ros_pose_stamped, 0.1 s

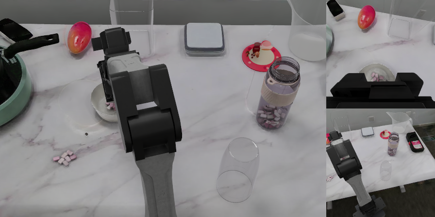R 453 -22 36, 56 -2 -83, -4 -100 -1, 27. Camera -285 103 941, 59 -19 -79, -31 -95 0
pose: {position: {x: 0.4535, y: -0.0224, z: 0.0357}, orientation: {x: 0.955, y: -0.020, z: 0.295, w: 0.003}}
gripper: {position: 0.0270}

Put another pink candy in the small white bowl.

pose: {position: {x: 0.4544, y: -0.0172, z: 0.0377}, orientation: {x: 0.955, y: -0.009, z: 0.296, w: -0.001}}
gripper: {position: 0.0269}
